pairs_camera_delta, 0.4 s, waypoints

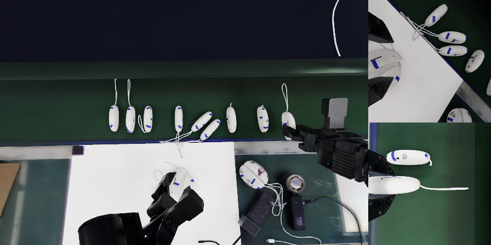R 369 20 703, -4 -22 97, 100 -3 3, 30. L -14 190 639, 23 -28 93, 70 71 4, 57. Camera 752, 2 -20 -98

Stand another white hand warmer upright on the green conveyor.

R: position x=+2 y=-2 z=+0 rotation rx=+0.3 ry=+0.2 rz=+0.6 grip=-10 | L: position x=-26 y=+6 z=+8 rotation rx=-11.7 ry=-1.1 rz=-18.6 grip=+1
